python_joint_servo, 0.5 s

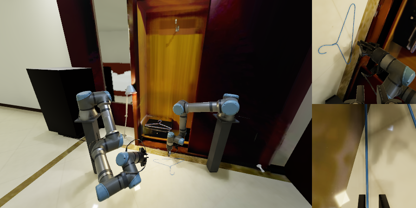R joints -212 15 79 -186 -90 147, 145 -152 76, 0 0 -100, -100 -2 0, 17. L joints -57 50 -56 124 43 293, -234 100 444, 67 -42 -61, 71 15 69, 18. Camera -946 57 1168, 93 -3 -35, -3 -100 2
right.servo_j([-3.694, 0.261, 1.377, -3.241, -1.569, 2.563])
right.gripper.move(0.017)
left.servo_j([-0.997, 0.869, -0.984, 2.162, 0.759, 5.118])
left.gripper.move(0.018)

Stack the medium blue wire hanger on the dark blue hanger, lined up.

right.servo_j([-3.706, 0.396, 1.198, -3.189, -1.573, 2.541])
right.gripper.move(0.018)
left.gripper.move(0.017)
